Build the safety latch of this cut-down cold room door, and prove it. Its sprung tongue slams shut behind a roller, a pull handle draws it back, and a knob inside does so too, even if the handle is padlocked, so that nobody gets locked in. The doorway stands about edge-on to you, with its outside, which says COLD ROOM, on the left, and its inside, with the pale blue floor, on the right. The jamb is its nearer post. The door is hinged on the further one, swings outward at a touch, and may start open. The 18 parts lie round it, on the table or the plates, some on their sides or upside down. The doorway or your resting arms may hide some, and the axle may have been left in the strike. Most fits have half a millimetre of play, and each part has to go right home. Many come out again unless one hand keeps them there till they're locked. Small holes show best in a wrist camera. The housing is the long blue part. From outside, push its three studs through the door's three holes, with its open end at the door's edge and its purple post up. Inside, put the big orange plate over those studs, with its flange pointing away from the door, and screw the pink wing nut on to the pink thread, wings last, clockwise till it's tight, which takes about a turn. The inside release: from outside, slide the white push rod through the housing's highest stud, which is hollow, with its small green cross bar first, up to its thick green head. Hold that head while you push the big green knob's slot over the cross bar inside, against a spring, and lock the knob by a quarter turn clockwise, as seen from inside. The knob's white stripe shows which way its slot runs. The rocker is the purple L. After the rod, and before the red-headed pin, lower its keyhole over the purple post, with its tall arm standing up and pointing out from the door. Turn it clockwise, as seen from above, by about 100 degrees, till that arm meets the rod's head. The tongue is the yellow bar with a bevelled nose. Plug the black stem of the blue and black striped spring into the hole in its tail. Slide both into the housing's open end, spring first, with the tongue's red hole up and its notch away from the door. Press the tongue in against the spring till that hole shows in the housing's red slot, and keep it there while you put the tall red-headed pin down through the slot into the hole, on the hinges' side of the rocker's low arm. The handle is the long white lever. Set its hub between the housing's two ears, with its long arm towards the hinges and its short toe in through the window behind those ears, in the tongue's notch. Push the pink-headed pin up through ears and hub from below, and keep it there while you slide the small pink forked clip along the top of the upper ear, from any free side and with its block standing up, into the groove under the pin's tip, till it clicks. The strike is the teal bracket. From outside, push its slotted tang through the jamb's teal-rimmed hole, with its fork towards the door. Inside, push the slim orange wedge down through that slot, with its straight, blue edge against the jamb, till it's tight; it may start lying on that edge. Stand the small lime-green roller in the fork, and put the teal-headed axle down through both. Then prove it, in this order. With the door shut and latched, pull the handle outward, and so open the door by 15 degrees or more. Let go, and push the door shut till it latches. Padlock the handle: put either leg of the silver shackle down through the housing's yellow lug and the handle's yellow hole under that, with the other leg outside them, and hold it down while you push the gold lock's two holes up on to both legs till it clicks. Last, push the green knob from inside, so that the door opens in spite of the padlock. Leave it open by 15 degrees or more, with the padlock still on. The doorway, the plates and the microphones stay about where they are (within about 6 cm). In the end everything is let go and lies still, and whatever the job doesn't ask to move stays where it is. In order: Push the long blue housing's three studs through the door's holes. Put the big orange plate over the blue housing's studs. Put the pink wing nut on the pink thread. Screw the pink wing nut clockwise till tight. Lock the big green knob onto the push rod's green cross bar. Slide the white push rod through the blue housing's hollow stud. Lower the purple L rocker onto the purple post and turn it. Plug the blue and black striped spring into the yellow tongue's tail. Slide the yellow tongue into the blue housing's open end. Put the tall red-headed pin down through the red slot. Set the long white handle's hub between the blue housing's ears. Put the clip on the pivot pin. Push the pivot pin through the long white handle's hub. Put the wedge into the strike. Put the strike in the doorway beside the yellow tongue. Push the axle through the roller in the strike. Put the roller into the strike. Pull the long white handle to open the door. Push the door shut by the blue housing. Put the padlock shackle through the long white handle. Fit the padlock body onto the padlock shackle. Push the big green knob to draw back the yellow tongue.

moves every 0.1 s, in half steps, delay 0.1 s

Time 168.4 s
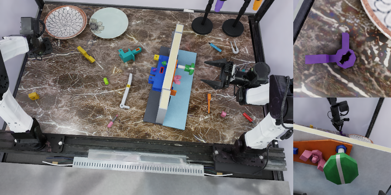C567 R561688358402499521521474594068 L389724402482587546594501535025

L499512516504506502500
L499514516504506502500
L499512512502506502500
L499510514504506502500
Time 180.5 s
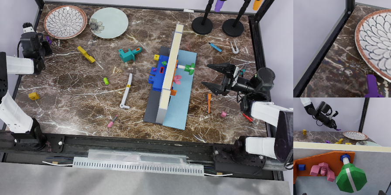C567 R560682352406502535535489593068 L386716407469550581594501535023

R495520480460514504500 L557464475500508498490
R497516478460514502500 L555460475500508498490
R497518478456514502500 L555466469496508498490
R497514472454516502500 L566466461494510498490
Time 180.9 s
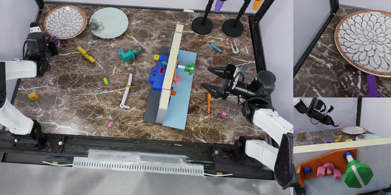C567 R560681349409506541542501591068 L396710404475550583596501528023

R497514480462512502500 L551474469496508498490
R497518480460512500500 L551474469496508498490
R497520480458512500500 L551478469494508498490
R495512472456514500500 L564468465494512500490
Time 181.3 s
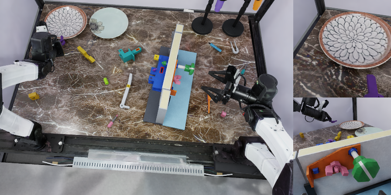C567 R560681344412511546547512587068 L406705401481550584598500521023

R497498478468510500500 L553468473498510498490
R495496484468510498500 L551462475498508498490
R493502486462510496500 L551460477498508500490
R489504483458508494500 L567452475498512500490
